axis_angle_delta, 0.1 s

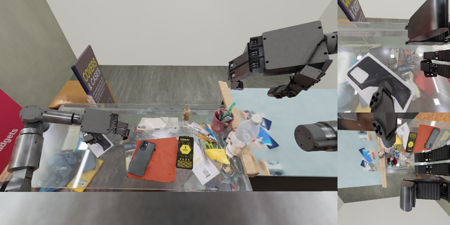R 385 -253 361, 20 -16 -97, -63 -78 0, 61, tips -59 -57 143, -75 -126 141, -52 -147 140, -6 -90 64. L 430 284 33, 17 28 -95, 49 -86 -16, 97, tips -61 61 142, -79 166 130, -61 199 127, -11 105 32. Base. Head 0 50. Camera 58 -1 632, 64 0 -77, 0 -100 0

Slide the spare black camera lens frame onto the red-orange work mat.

right position: 0.0 0.0 0.0; gripper: 6.3; thumb: 0.0 0.0 0.0
left position: -1.9 0.2 -0.1; rotation: 0.01 -0.02 -1.00 5.4; gripper: 9.8; thumb: 0.1 0.0 0.0; index: 0.0 0.0 0.0; middle: 0.0 0.0 0.0; ring: 0.0 0.0 0.0
base: 0.0 0.0 0.0
